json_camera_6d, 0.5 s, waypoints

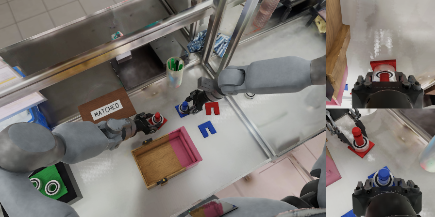R 97 -3 1055, -49 31 81, 9 -91 40, 52. L -28 51 1035, 54 -13 83, -64 -70 31, 52. Camera 988, 0 -40 -91
{"right": {"position": [0.097, -0.003, 1.055], "rotation": [-0.866, -0.267, -0.424, 0.085, -0.912, 0.401], "gripper": 0.052}, "left": {"position": [-0.028, 0.051, 1.035], "rotation": [-0.542, 0.700, 0.465, -0.641, -0.702, 0.310], "gripper": 0.052}}

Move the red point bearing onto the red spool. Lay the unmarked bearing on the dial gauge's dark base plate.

{"right": {"position": [0.099, -0.023, 1.010], "rotation": [-0.866, -0.270, -0.420, 0.087, -0.910, 0.405], "gripper": 0.040}, "left": {"position": [-0.028, 0.032, 0.989], "rotation": [-0.543, 0.703, 0.459, -0.641, -0.700, 0.315], "gripper": 0.040}}
